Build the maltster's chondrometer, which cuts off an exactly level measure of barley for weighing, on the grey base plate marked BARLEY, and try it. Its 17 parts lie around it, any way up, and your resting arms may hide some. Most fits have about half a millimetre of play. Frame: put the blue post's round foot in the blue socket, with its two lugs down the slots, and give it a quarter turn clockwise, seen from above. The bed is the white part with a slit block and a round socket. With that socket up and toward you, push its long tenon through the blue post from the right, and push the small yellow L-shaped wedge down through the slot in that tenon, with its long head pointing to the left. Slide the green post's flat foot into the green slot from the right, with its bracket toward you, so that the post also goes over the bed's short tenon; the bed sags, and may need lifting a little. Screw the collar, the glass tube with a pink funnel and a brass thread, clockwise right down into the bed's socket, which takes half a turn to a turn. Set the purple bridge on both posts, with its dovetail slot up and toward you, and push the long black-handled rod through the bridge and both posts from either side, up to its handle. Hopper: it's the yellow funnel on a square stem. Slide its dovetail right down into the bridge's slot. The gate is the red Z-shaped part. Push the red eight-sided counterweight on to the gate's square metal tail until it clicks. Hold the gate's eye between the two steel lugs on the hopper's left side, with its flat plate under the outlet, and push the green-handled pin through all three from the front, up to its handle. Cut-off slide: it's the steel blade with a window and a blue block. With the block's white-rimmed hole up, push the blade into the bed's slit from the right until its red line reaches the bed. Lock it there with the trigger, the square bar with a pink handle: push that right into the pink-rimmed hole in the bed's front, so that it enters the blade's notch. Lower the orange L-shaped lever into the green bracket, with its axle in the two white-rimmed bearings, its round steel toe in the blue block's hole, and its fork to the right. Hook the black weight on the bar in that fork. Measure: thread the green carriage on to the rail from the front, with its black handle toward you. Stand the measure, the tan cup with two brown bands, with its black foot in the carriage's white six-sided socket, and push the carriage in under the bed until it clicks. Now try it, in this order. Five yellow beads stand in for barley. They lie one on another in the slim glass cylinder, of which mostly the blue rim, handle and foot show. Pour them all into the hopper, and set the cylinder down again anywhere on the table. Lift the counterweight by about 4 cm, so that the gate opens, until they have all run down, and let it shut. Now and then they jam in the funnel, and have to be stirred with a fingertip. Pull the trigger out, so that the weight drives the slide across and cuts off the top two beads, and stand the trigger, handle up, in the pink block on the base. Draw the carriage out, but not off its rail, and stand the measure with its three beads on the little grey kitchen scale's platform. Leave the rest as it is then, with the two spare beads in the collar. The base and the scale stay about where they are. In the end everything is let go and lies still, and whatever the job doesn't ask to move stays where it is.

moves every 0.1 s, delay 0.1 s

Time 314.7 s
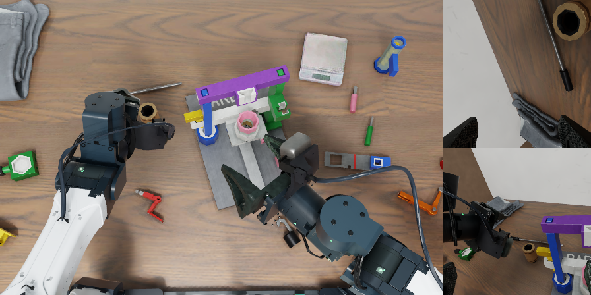C572 R508659299432508573571534562091 L450692335491564576474572436056

R484540506490493512500 L474530519478498489500
R487534505491494510500 L476529519479499487500
R488529503492494509500 L477528519480499486500
R491525502493495507500 L478528517480499484500
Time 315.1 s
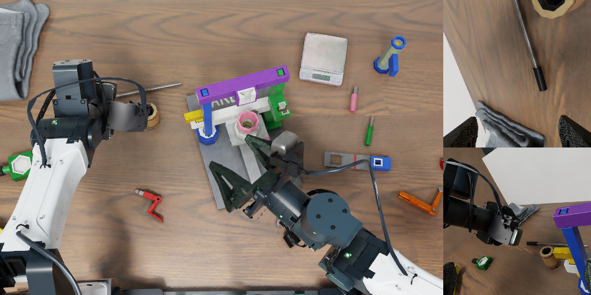C572 R503668302428502569562547563091 L441699341497582558487557419056

R493523502494495506500 L479528516481499483500
R496517501495496503500 L480528516482498482500
R498513499496497500500 L481528516483498482500
R500508498497498500500 L482528515484498481500
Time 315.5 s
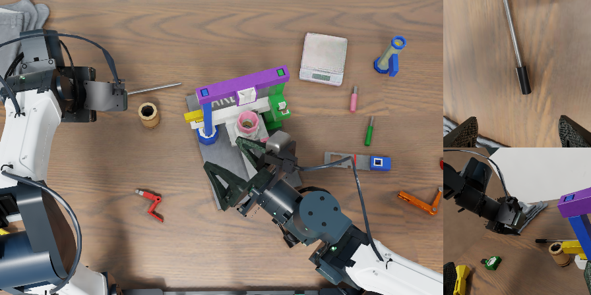C572 R501672302425501567557552563091 L433704345509592539500539408056

R501507499 L482527515484497480500
R501507499 L483527514484496479500
R502507499 L483526514486496479500
R501505500 L489523510491498484500
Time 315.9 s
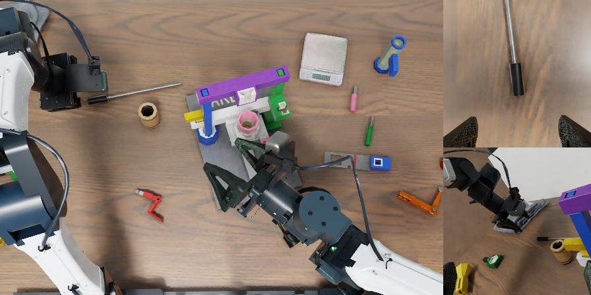C572 R501673302425502566557553563091 L426709350525594524512521403056

R501503500 L491522508492498485500
L492521506491498485500
L492522506491498486500
L492526504492497488500
